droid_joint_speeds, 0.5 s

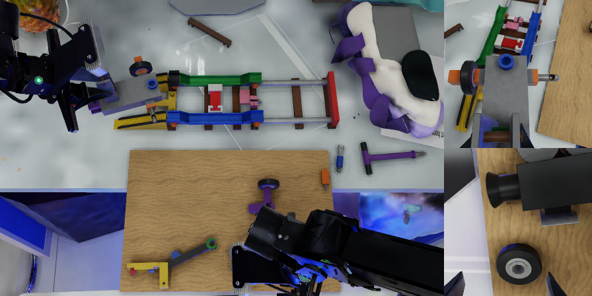R joints 62 73 43 -56 -2 -27, 89 -122 48, -3 6 -100, 100 -2 -3, 54. L joints -5 97 87 -57 42 65, 377 164 188, 22 -70 -68, -97 -25 -6, 22. Camera -5 -2 855, 37 -2 -93, -4 -100 1

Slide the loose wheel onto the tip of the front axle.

[0.00, -0.01, -0.01, 0.00, 0.01, 0.01, 0.38, 0.04, 0.03, 0.00, 0.08, 0.00, -0.27, 1.00]
